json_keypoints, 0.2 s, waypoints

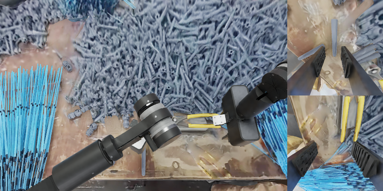R 527 -240 124, 0 0 -100, 100 1 0, 60. L 513 2 59, 0 0 -100, 87 -49 0, 29. Camera 348 5 746, 42 1 -91, 0 -100 -1
{"right": {"points": [527.1, -240.1, 243.6, 486.6, -240.3, 123.8, 566.9, -239.2, 123.5]}, "left": {"points": [513.5, 2.2, 179.2, 535.0, -10.4, 59.3, 491.9, 13.8, 59.2]}}

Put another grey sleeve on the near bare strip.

{"right": {"points": [528.7, -238.3, 243.4, 487.4, -239.8, 123.9, 567.4, -238.7, 123.0]}, "left": {"points": [523.0, 14.1, 133.2, 543.4, 2.5, 13.3, 503.4, 25.0, 13.1]}}
